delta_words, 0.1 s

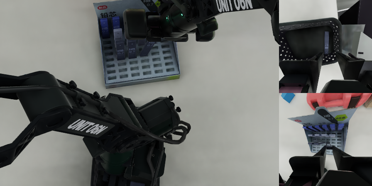R 45 708 447, -30 90 31, 95 26 17, 17. L -37 752 153, -2 99 -12, -16 -12 -98, 32. Camera 838, 1 92 40, 100 -1 0

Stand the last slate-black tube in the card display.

R down 3 tipaway 0 close 17 L right 9 down 14 tipaway 0 open 1
